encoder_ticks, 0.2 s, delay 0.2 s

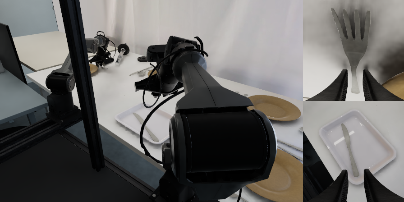R joints 44 40 -34 15 51 -16, 113 -129 222, 38 55 -75, 82 -57 0, 20. L joints 28 158 -140 21 56 109, 458 708 19, 9 50 -86, -99 -1 -10, 20. Camera -320 -487 510, 65 58 -49, 67 -74 0
2546,2501,1660,2221,2634,1864,20,2371,3847,457,2289,2681,3290,20

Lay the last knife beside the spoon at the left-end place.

2546,2501,1660,2221,2634,1864,20,2371,3778,445,2278,2754,3316,32
